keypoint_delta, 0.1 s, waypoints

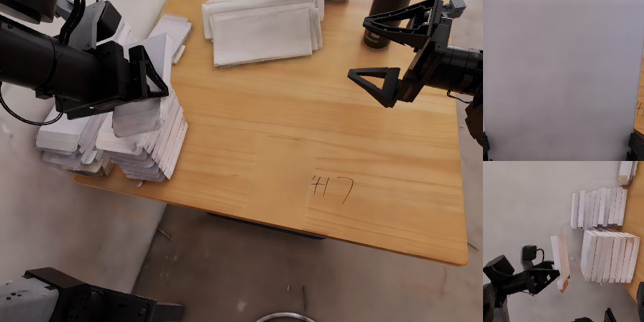R 150 322 338, -92 0 39, 2 100 6, 97. L -186 320 281, 29 87 39, 95 -30 -4, 86. Camera 546, -9 88 46, 100 10 0

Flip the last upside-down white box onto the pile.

R517498500498497499499506499 L486512529447551449449495473
